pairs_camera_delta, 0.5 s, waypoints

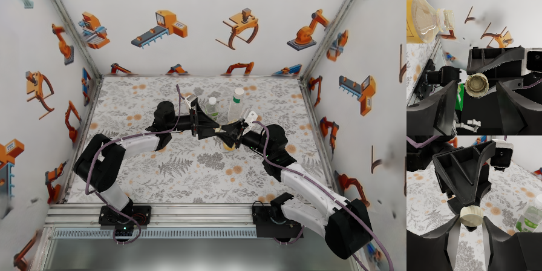R 64 -19 817, -87 -44 23, 50 -75 44, 29. L 45 -27 825, 99 -9 6, 1 -48 -88, 53. Camera 945, 1 -50 -87

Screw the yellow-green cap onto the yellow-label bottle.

R: position x=+37 y=-8 z=-6 rotation rx=+10.6 ry=+14.9 rz=-9.8 grip=-5 | L: position x=-29 y=-7 z=+30 rotation rx=+15.3 ry=-1.3 rz=+0.9 grip=+1
